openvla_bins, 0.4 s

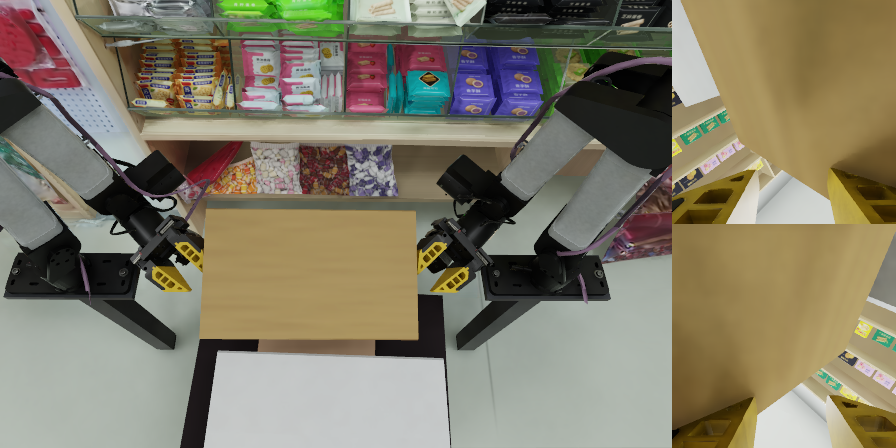R 147 85 729, -70 66 -27, 67 74 7, 35. L -226 84 730, 70 69 -18, 69 -72 -4, 36. Camera 1260, 2 -45 -89

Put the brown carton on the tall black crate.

128 129 128 124 124 129 100 127 129 128 125 130 128 99
